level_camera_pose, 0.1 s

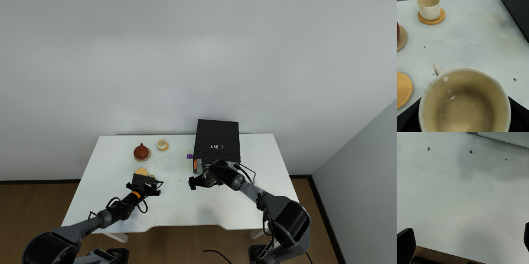R 29 779 335, -21 96 16, 96 17 23, 100. L -228 823 367, 25 57 78, 96 -7 -26, 54. Camera 945, 1 77 64, 100 -1 0
R507695334479596516596517523100 L443706342525557578596493474054

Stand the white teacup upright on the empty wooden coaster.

R505691339487596524598509516100 L439713340520559578597497477052
